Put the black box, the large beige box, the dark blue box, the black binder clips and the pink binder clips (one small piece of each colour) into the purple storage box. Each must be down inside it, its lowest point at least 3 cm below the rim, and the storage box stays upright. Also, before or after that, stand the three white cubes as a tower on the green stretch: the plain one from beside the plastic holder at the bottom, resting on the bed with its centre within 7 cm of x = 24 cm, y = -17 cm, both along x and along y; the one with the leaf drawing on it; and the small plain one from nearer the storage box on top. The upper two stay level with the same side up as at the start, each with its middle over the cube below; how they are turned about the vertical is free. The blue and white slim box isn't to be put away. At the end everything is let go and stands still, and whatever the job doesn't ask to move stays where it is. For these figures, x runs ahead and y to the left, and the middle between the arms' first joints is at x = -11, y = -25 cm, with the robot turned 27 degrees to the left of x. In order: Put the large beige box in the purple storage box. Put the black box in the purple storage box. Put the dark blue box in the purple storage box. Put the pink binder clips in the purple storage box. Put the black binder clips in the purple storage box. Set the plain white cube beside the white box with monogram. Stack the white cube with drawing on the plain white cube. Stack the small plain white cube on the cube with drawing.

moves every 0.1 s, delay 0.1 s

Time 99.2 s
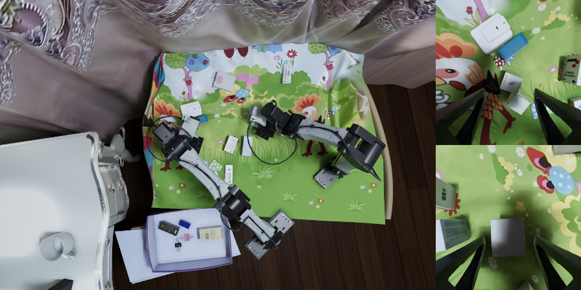C586 R541820302454588515534501594081 L472802284511595529594499465080

L507508502
L507507502
L507502502
L507500502
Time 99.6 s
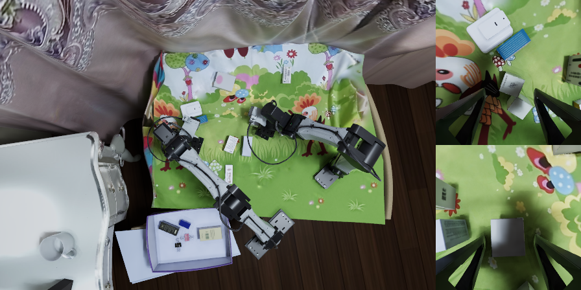C586 R541820302454588515534501594081 L472806284512595529594499465080

L507498502
L506497503
L506497503
L506496503
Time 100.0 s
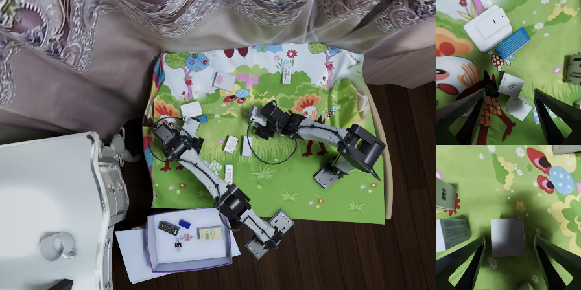C586 R541820302454588515534501594081 L472807284512595528594498465080

L505495503
L504493503
L502492502
L500492501
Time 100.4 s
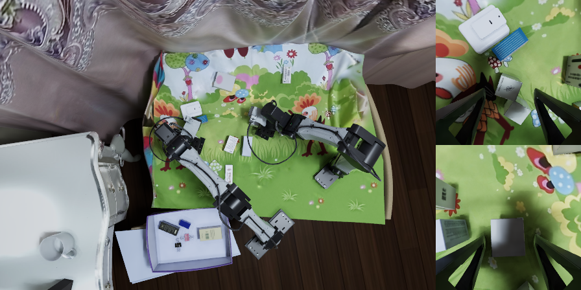C586 R541820302454588515534501594081 L473808285514595529593497464080

L499492501
L499494500
hold
hold
